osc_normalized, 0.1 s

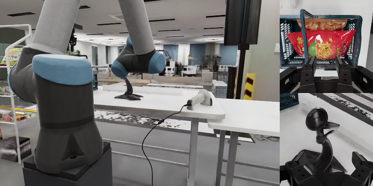R 605 -161 143, 72 39 -58, 58 -79 20, 85. L 680 312 310, -1 0 -100, -100 -4 1, 36. Camera -298 -522 225, 93 31 -19, 31 -95 0

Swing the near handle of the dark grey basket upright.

[0.000, 0.000, 0.000, 0.000, 0.000, 0.000, -0.99, -0.117, -0.003, -0.097, 0.000, 0.000, 0.000, 0.15]
